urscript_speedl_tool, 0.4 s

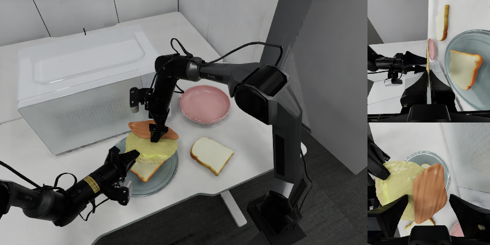R -95 587 466, -27 95 -15, -15 11 98, 99. L -139 584 357, 60 22 77, -18 97 -13, 3. Camera 727, 0 77 64, 100 0 0

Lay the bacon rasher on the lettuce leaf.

speedl(in_tool([0.002, 0.000, 0.000, 0.00, 0.00, 0.00]), a=5) # right
rq_move(1) # right
speedl(in_tool([0.000, 0.000, 0.000, 0.00, 0.00, 0.00]), a=5) # left
rq_move(255) # left
